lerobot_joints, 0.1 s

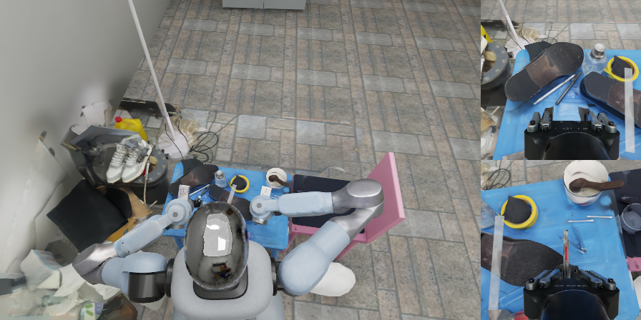R joints 32 41 -88 131 147 17 70, 353 -149 88, 32 -3 -95, -26 -96 -5, 11. L joints 39 -42 12 -135 -112 39 -85, 397 149 124, 52 -6 -85, -14 -99 -1, 48. Camera -138 -39 1348, 52 -2 -85, -2 -100 1
{"right_j1.pos": 32.0, "right_j2.pos": 40.5, "right_j3.pos": -88.4, "right_j4.pos": 131.0, "right_j5.pos": 147.1, "right_j6.pos": 16.7, "right_j7.pos": 69.9, "right_grip.pos": 11, "left_j1.pos": 39.3, "left_j2.pos": -41.6, "left_j3.pos": 11.6, "left_j4.pos": -134.6, "left_j5.pos": -111.9, "left_j6.pos": 39.5, "left_j7.pos": -85.1, "left_grip.pos": 46}

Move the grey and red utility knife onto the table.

{"right_j1.pos": 32.9, "right_j2.pos": 36.1, "right_j3.pos": -90.0, "right_j4.pos": 131.9, "right_j5.pos": 146.6, "right_j6.pos": 12.9, "right_j7.pos": 68.7, "right_grip.pos": 0, "left_j1.pos": 32.4, "left_j2.pos": -43.3, "left_j3.pos": 18.3, "left_j4.pos": -133.1, "left_j5.pos": -114.6, "left_j6.pos": 36.9, "left_j7.pos": -87.7, "left_grip.pos": 44}
